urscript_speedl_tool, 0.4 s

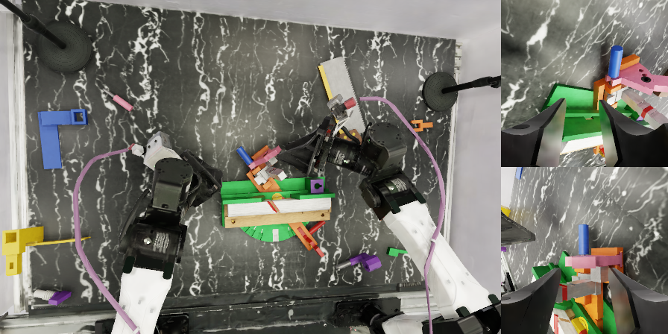R 199 626 -4, -83 44 33, 55 74 39, 50. L 25 639 -61, 34 83 44, 67 -54 51, 33. Camera 723, 18 98 -7, 98 -18 0

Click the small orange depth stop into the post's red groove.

speedl(in_tool([0.001, 0.001, -0.002, 0.01, -0.01, 0.01]), a=5) # right
rq_move(116) # right
speedl(in_tool([0.000, 0.000, 0.000, 0.00, 0.00, 0.00]), a=5) # left
rq_move(161) # left
